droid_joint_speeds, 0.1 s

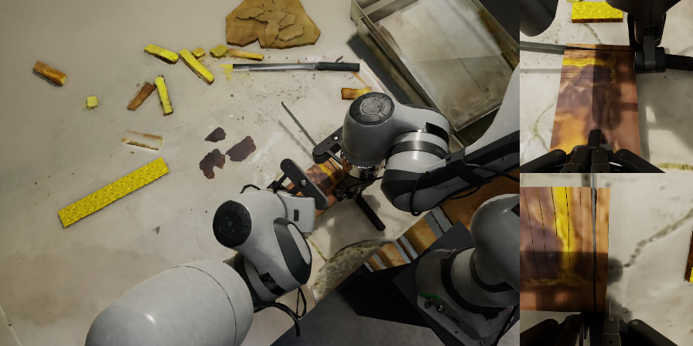R joints 89 -24 -96 -163 -45 143 37, 280 -272 32, -21 -1 -98, 1 -100 1, 17. L joints -1 29 -49 -140 -32 181 79, 345 -145 59, 0 -50 -87, -100 -2 1, 1. Camera 233 58 943, 24 -19 -95, -61 -79 0

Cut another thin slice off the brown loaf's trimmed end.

[0.14, -0.01, -0.14, 0.02, -0.04, 0.02, 0.00, 1.00, 0.00, 0.00, 0.00, 0.00, 0.00, 0.00, 0.00, 0.99]
